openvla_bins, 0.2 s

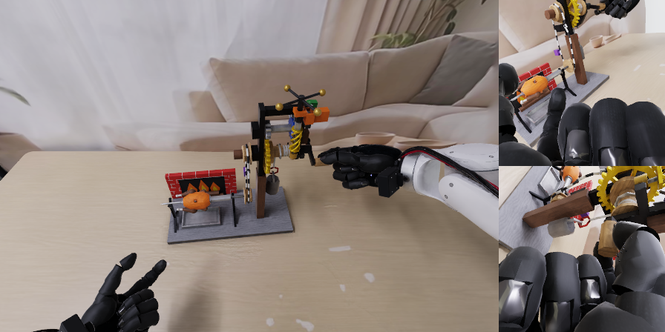R 156 -16 550, -95 -31 0, 6 -19 -98, 13, tips -4 -138 198, 12 -157 197, -4 -123 119, -5 -129 104, 21 -117 97. L -174 170 448, 20 -89 40, 60 44 67, 43, tips -25 131 205, -2 178 197, -4 127 108, 4 136 94, 15 128 80. Camera 622, -1 -70 -72

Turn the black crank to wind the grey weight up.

127 131 138 128 128 128 0 128 128 128 128 128 128 128 128 128 128 128 128 128 128 128 128 128 128 128 128 128 123 128 128 128 128 128 128 128 128 128 128 128 128 128 128 128
